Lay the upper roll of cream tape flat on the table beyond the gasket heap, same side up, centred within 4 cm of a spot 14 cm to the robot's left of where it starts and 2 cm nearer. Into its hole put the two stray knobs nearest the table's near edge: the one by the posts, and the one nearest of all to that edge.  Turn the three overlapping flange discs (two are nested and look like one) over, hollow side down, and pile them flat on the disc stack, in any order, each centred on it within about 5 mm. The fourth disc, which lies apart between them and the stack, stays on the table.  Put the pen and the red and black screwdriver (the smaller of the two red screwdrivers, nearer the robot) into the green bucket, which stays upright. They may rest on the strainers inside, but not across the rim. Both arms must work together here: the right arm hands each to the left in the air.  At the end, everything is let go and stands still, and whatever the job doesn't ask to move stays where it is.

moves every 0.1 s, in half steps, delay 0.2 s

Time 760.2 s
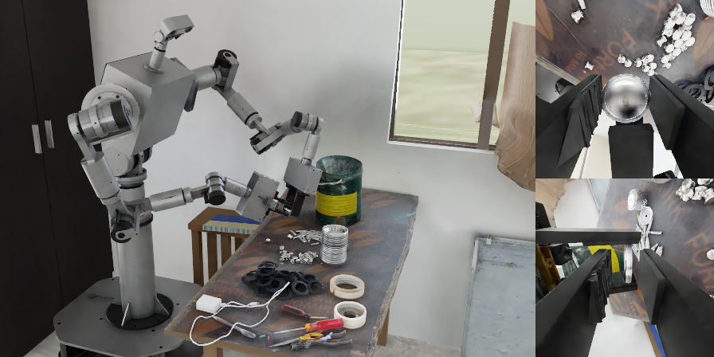C520 R515693705574551543456586474024e396677652 L522699710473595483543496410040e511648782

R509496378472494510500 L578516517497582463490
R515500369471494513500 L581514518502586463490
R519498364471494515500 L584516515505586466490
R516498367471492515500 L584520510506588468490
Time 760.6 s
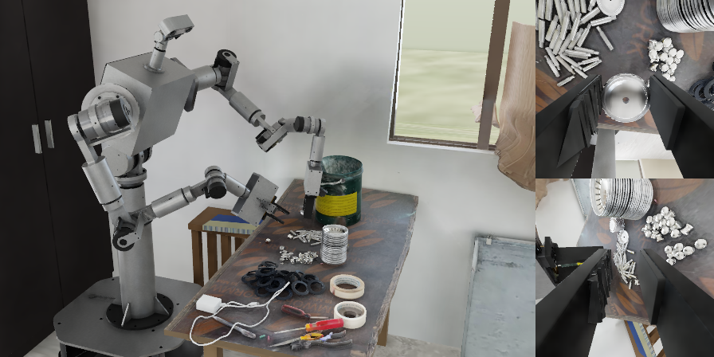C520 R515694681567566536450575457024e404678638 L538703713492599491481490402040e515643782

R518496366471490515500 L590534491496588472490
R517500364471490515500 L594548473490586478490
R517498364471492515500 L571552479493558486490
R516500367472492516500 L548548485495534491490
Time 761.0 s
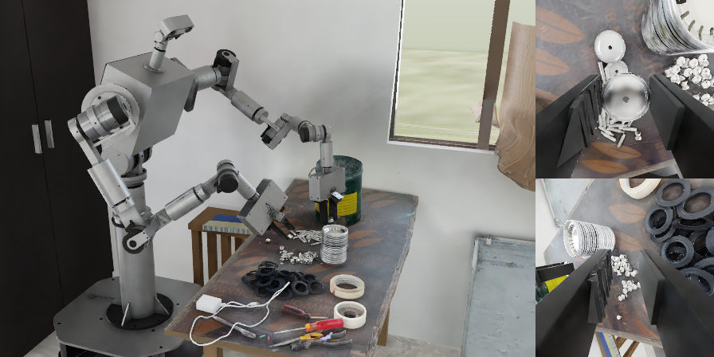C520 R517694653556579525446557438024e418674623 L558710711508599488422499437040e517639781

R523514375474490518500 L523540492497516497490
R525528380474488518500 L509532497
R529548392475488520500 L501518497
R536566400475490520500e546466486
